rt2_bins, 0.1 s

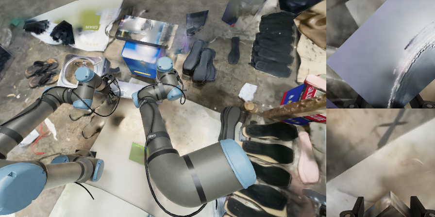R 500 -175 106, -7 6 -100, -76 -65 2, 65. L 462 149 105, 6 -7 -100, -75 -66 0, 61. Camera 190 -261 980, 22 8 -97, 11 -99 -5

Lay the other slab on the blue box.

0 129 128 132 128 128 128 128 129 128 132 128 128 128 132
